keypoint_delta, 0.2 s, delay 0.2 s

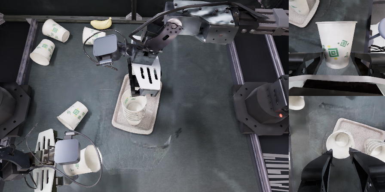R -7 469 225, -32 93 -19, -13 16 98, 29. L -167 597 48, 49 87 4, 19 -6 -98, 56. Camera 711, 4 92 40, 100 -5 0

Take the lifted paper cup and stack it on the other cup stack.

R532473444455464470450476476 L530474501554452511559461490
